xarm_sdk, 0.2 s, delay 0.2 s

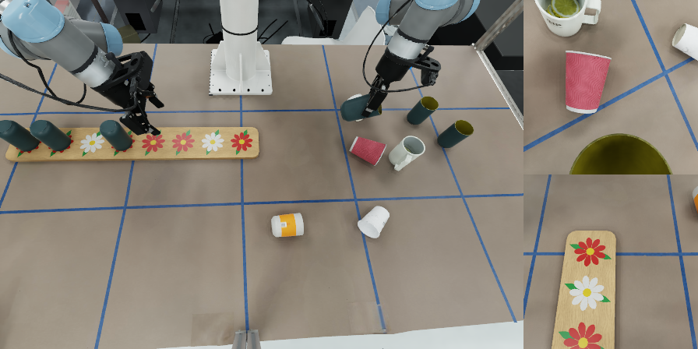R 435 -224 257, 0 38 -92, 100 -1 0, 88. L 388 377 239, 18 -12 -98, 87 -44 21, 69. Camera 856 3 810, -41 7 -91, 6 100 5
right.set_servo_cartesian([434.8, -223.9, 257.3, -179.9, -22.5, 89.5])
right.set_gripper_position(850)
left.set_servo_cartesian([388.1, 377.0, 238.9, 167.6, 1.3, 63.0])
left.set_gripper_position(671)

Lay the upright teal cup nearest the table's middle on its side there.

right.set_servo_cartesian([435.1, -224.1, 257.6, -180.0, -22.5, 89.5])
right.set_gripper_position(848)
left.set_servo_cartesian([442.5, 295.3, 174.5, 165.5, 10.8, 68.1])
left.set_gripper_position(278)
